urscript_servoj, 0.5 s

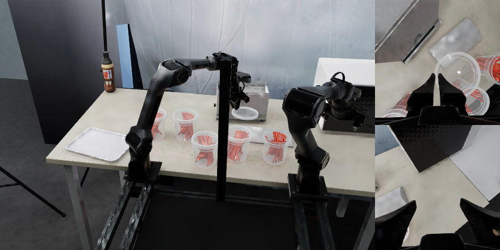R joints -35 55 -34 4 40 -6, 200 -428 193, 49 -30 -81, -52 -85 0, 100. L joints -46 117 -101 -1 64 0, 332 -35 157, 20 -19 -96, -69 -72 0, 8. Camera -966 -34 836, 85 14 -52, 16 -99 0
servoj([-0.6128, 0.9644, -0.5899, 0.0701, 0.6952, -0.1073]) # right
rq_move(0) # right
servoj([-0.8002, 2.0457, -1.7603, -0.0195, 1.1193, -0.0060]) # left
rq_move(234) # left

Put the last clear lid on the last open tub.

servoj([-0.9490, 2.1001, -1.8597, -0.0350, 1.1197, 0.0041]) # left
rq_move(255) # left
